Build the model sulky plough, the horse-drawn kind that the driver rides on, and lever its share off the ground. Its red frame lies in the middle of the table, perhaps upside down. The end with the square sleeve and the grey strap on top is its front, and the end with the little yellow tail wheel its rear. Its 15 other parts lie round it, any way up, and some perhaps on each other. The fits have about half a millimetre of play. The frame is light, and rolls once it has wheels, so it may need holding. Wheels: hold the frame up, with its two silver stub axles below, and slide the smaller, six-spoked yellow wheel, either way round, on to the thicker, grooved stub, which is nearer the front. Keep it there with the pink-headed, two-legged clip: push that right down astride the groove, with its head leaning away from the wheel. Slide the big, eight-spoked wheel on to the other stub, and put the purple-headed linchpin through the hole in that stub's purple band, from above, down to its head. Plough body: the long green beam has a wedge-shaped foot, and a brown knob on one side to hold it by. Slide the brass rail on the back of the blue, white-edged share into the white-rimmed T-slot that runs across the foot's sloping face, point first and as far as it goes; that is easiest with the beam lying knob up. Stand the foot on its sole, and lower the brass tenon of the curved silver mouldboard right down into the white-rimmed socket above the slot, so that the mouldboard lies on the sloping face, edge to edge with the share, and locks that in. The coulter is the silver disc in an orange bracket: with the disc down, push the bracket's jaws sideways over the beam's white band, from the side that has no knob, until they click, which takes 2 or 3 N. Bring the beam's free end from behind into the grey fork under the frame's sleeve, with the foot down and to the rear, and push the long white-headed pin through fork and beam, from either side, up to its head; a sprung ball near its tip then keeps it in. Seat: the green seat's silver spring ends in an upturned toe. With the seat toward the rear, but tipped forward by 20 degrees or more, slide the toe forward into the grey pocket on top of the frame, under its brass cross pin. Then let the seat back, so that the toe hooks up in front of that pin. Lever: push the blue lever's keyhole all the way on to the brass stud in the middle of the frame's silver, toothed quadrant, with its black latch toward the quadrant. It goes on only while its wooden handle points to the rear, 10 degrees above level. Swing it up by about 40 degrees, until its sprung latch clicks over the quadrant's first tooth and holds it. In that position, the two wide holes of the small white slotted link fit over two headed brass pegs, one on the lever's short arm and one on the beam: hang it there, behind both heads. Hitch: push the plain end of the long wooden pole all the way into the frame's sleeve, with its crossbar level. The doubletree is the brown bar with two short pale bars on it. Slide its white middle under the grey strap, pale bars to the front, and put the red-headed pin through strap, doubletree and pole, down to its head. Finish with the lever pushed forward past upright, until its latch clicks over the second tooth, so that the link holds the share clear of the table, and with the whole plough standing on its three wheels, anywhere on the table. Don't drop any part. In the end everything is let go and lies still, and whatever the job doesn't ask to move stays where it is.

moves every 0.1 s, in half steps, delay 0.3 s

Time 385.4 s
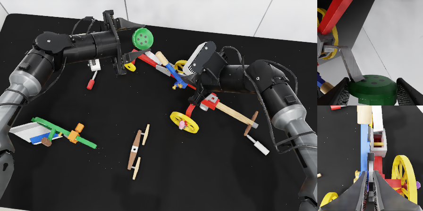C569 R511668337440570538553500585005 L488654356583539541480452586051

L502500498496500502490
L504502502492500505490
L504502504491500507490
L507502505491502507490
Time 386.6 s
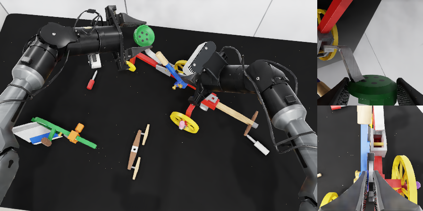C569 R511668337440571538553500585005 L489654358579547539480459589051

L510516499489502507490
L510518499491502507490
L512520497491502507490
L512522495492504505490
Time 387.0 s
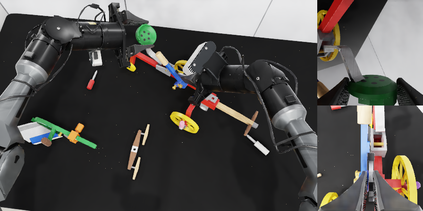C569 R511668337440571538553500585005 L490654359578551536482463591051

L513524493494504505490
L511524493494504505490
L511524493494504505490
L511524491494506505490
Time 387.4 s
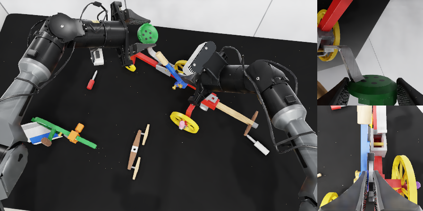C569 R511668337440571538553500585005 L491654359577553536481465592051

L509524491494506505490
L509524491494506505490
L507524493496504504490
L507522493496504502490
L505522493496504502490
L505520493496502502490
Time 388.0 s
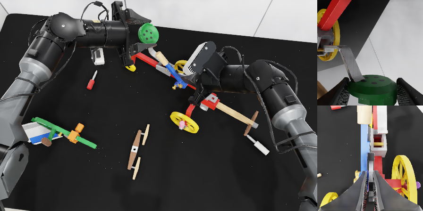C569 R511668337440571538553500585005 L491654359577553536482465592051

L505518493
L505518493
L503518494
L504516496
L504516496
L504516496
L502516496
L504516496
L504516496
L504516496
L503516494
L502516496
L500508498
L498500502
L497492506
L495486509
L493484507502500498490
L488482503506500495490
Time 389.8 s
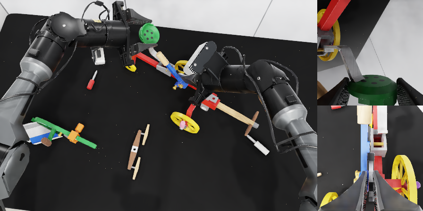C569 R511668337440571538553500585005 L492654359577553535483465592051

L486482499513500493490
L482484496517500488490
L481484494521498488490
L479484492523498488490
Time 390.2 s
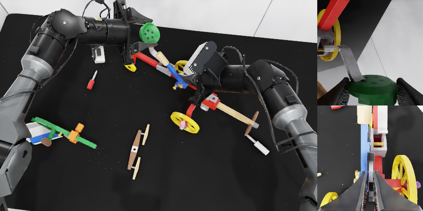C569 R511668337440571538553500585005 L492654359578554533484465592051

L479484492523498488490
L479484492523498488490
L479484492523498488490
L479484492523498488490
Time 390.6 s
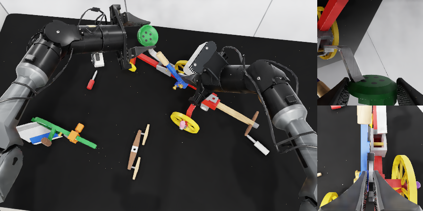C569 R511668337440571538553500585005 L490654358581545538482458589051

L482486496517498492490
L484488501512496497490
L488488503508496499490
L488492503506496499490
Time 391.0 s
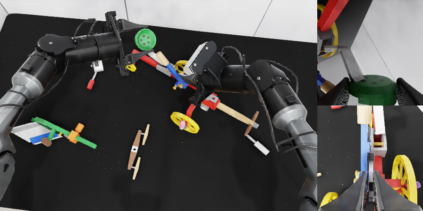C569 R511668337440571538553500585005 L489654355584536541480451585051

L488492505504496500490
L488490505
L488490505
L488490505
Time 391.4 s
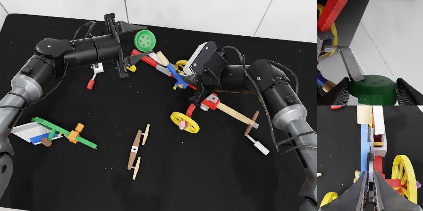C569 R511668337440571538553500585005 L489654355585533542479449583051

L488490505
L488492505
L490492505
L491492507
L493492507
L493492507
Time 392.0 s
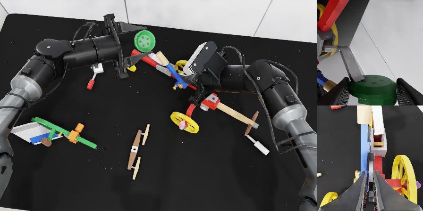C569 R511668337440571538553500585005 L489654354585533542479449583051

L493492507
L493492507
L495494507
L496494504
L498494502
L498494502
L500494500
L500494500
L500496500
L500496500
L500496500
L500496500
L500496500
L500496500
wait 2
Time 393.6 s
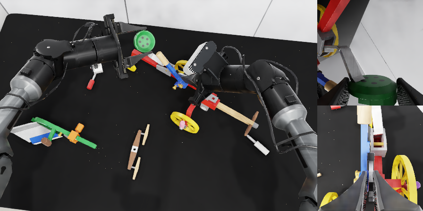C569 R511668337440571538554500584005 L489654354584533542479448583051

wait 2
L500498498
L498498496
L496498496500498498490
L496498496
L500498500494498501490
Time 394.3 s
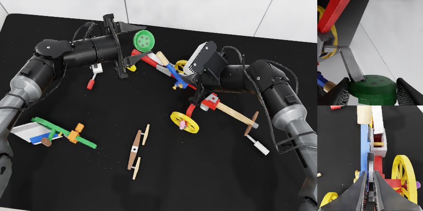C569 R511668337440571538554500584005 L488654355584534543479448583051

L503500506488500505490
L505500510483500508490
L507500511483500510490
L511504509481500508490
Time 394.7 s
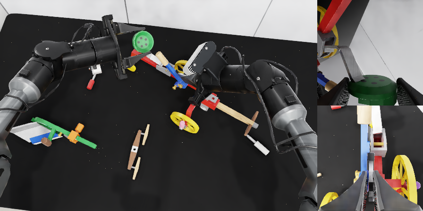C569 R511668337440571538553500585005 L488654354583534543479448583051

L513506507481502508490
L516506504481502508490
L516506502481502508490
L516508502481502508490
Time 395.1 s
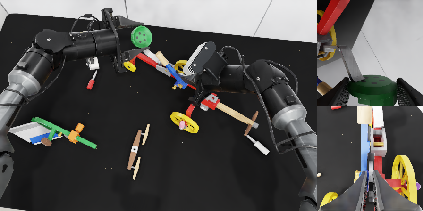C569 R511668337440571538553500585005 L487653357580542542479454586051

L516508502483502508490
L514510503483504508490
L514510501485504507490
L512508499488502505490
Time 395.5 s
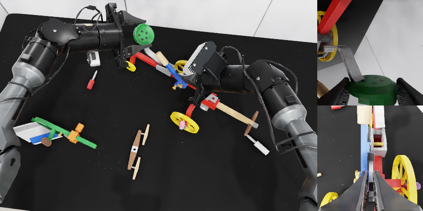C569 R511668337440571538553500585005 L488653358578549539481459589051

L510508497492502503490
L510506495
L510504495
L510504495
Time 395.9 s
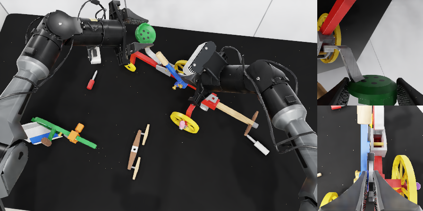C569 R511668337440571538553500585005 L489654359576555534483466592051

L508504497
L508504497
L506504497
hold
hold
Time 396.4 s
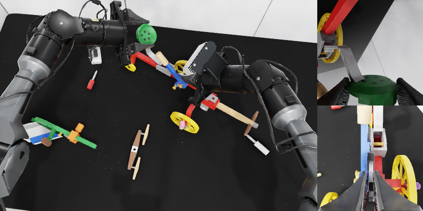C569 R511668337440571538553500585005 L490655359576556533484467593051

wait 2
L500500500
L502504500
L504506498500500498490
L506508497
L506510497
L508510495
L510510495
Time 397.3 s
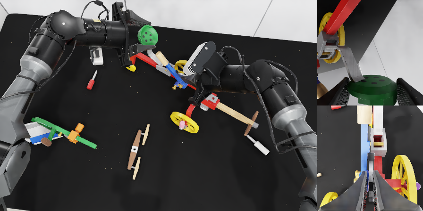C569 R511668337440571538553500585005 L491655358577556532485467593051

L510510495
L506506497
L504502498
hold
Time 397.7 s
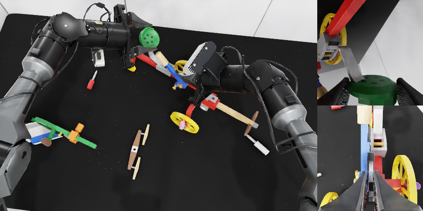C569 R511668337440571538553500585005 L491657358577556532485468593051

hold
L504502498502500498490
L506502497
L506502495
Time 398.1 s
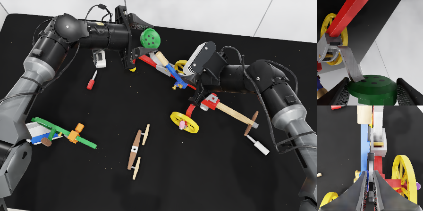C569 R511668337440571538553500585005 L492657358577556532485468594051

L506500495504500498490
L508500495
L509500493
L506502497497500492490
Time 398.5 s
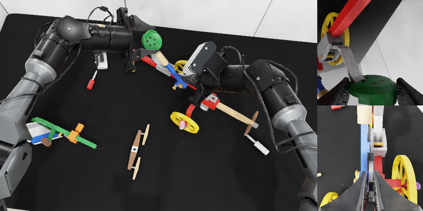C569 R511668337440571538553500585005 L493658357577555531485468593051

L500502500493500485490
L494506505486500477490
L491512507481502474490
L489514507481502470490
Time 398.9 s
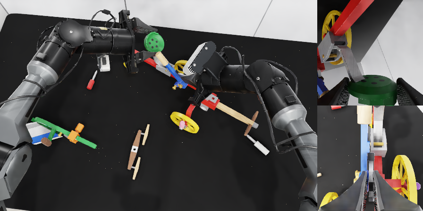C569 R511668337440571538553500585005 L494659356579553531485468593051

L487512507481502472490
L490508505486502479490
L490508505486502479490
L490510505486502475490
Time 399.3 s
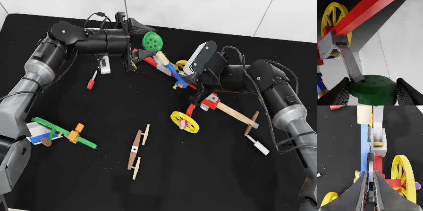C569 R511668337440571538554500584005 L493660357584546528481477595051

L492508503488500481490
L492508503486502479490
L488510505484502475490
L492508503486502479490
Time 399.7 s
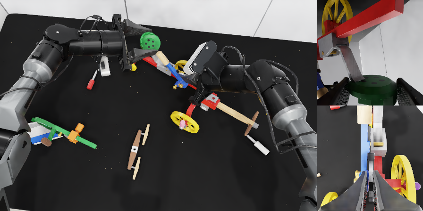C569 R511668337440571538554500584005 L492662358590536525479488597051

L496504500493502487490
L496502500497500494490
hold
hold
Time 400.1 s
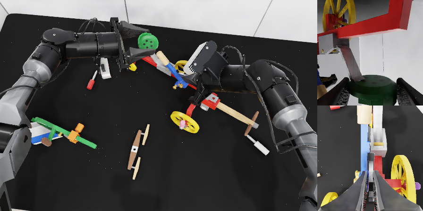C569 R512668337440571538554500584005 L491663359593529522478496597051

hold
hold
hold
hold
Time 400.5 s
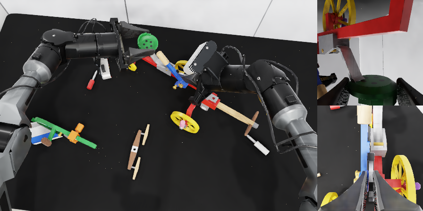C569 R511668337440571538554500584005 L490663359594527522478497597051

hold
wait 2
L500500500498500500514
L500500500498500500510
L500498500500500500508
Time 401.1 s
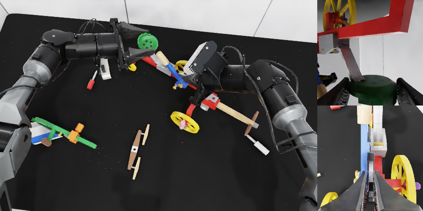C569 R511668337440571538554500584005 L490663359594527522478498597051

hold
hold
hold
hold
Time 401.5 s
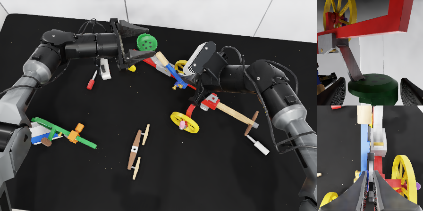C569 R511668337440571538553500585005 L490663359594526522478498597061

hold
L492498497
L484496496
L469492493
L461488490
L463486489
L475490490
L481492492
L483494492
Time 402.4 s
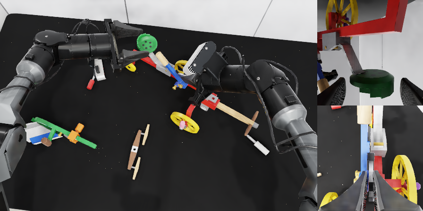C569 R511668337440571538553500585005 L486662358594526522477500597061

L481496492
L483496490
L479496492
L481496492
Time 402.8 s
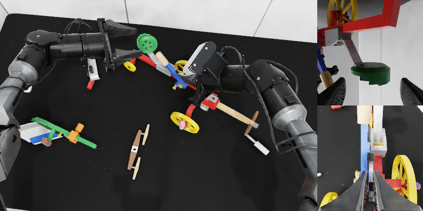C569 R511668337440571538553500585005 L483661357594525522477500597061

L485498491
L491500493
L495500492
L497500494
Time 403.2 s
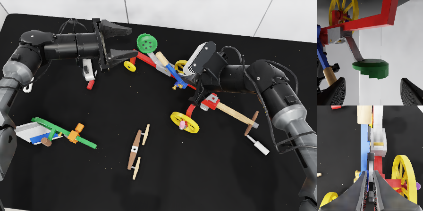C569 R511668337440571538553500585005 L480660357594525522477500597061

L497500494
L497500494
L497500494
L498500496
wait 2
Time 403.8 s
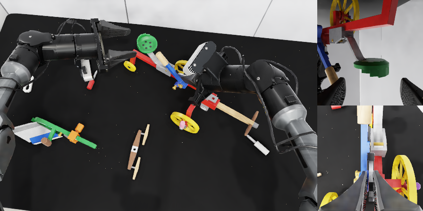C569 R511668337440571538553500585005 L479660356594525522477499597061

hold
hold
R500488500 L470500505501494506500
R500476500 L441498510503488512500
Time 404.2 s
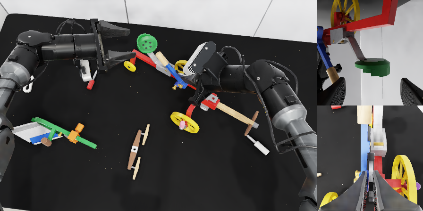C569 R511668337440571538553500585005 L479660356594526522478498597061

R500464500 L417498514503484516500
R498466498 L437498512503486512500
R497466486498510504496 L465502509501490508500
R498462476499522506496 L487504507500494504500
R501466464501536506496 L497504506
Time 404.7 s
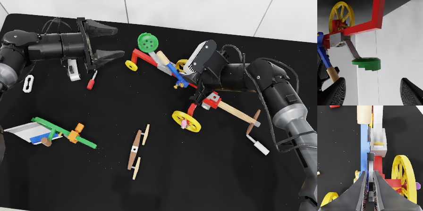C569 R512667338442572538553499585005 L470659357591531527473495596061

R504470457503544506496 L499504506
R506472455505548506496 L499502508
R508474455505550506496 L499502508
R508476455505552506496 L499502508
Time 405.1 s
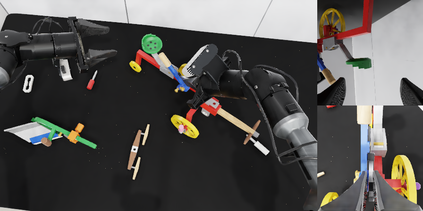C569 R512666334445573541561500580005 L466659357590532529472494596061

R508476455505552508496 L499502506
R508478455505552508496 L500502504
R508478455505552508496
R507478471505536508496
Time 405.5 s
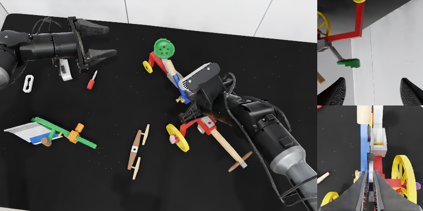C569 R513666326459574554579500561005 L466659357590533530471494595061

R510478475505534506496
R510476473506530503496
R511476471504532504496
R510476481506524503496
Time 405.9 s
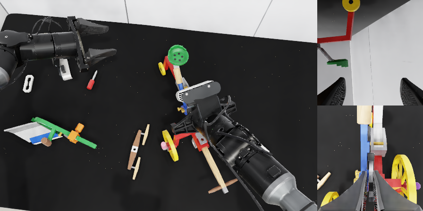C569 R514667318475573563593500536005 L466659358589533531470493595061

R511476485506520503496
R509476485506518503496
R508476483504520504496
R510474483504522504496
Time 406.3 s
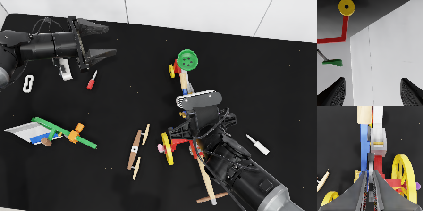C569 R515667314485573566597500523005 L466659358589533531470493595061

R512476483504522504496
R513476487506518501496
R511476493506512501496
R512476499506508501496
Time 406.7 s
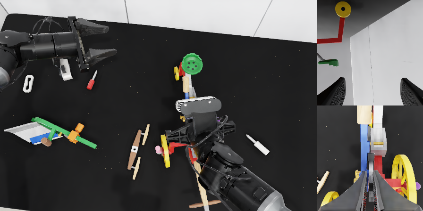C569 R515667311490573568599500514005 L466659358589533531470493595061

R510474501506506501496
R508474501506504501496
R508474501506504501496
R506478501
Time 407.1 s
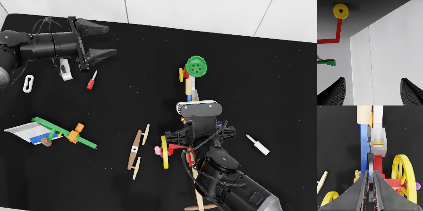C569 R515667310494573568600500509005 L466659358589533531470493595061

R502484502
R500490502
R498494502
R498494502
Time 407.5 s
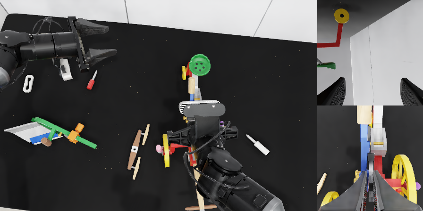C569 R517665310495572569600500507005 L466659358589533531470493595061

R498496500
R498496500
hold
hold
hold
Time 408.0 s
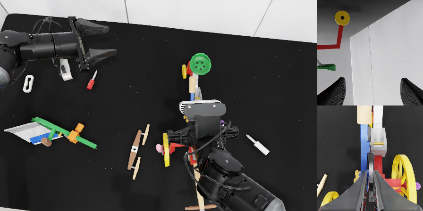C569 R517664310495571570600500507005 L466659358589533531470493595061

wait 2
R500508500
R498512502498500498496
R498518502
R498520502
R498526500
R498530500
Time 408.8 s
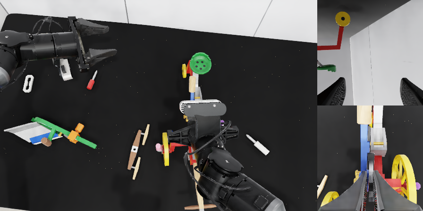C569 R517664310495571570600501507005 L466659358589533531470493595061

R496530500
R496526498
R496522498
R498520498
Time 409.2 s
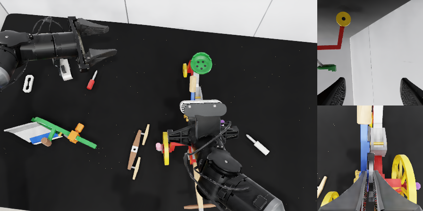C569 R517664310495571571600501506005 L466659358589533531470493595061

R498520498
R498520498
R498518498
R500512500
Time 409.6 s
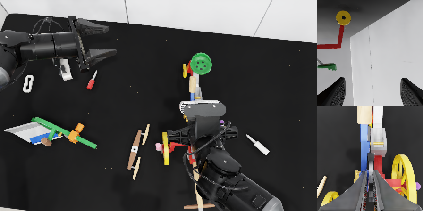C569 R517665310495571571600501506005 L466659358589533531470493595061

R500506500
hold
hold
hold
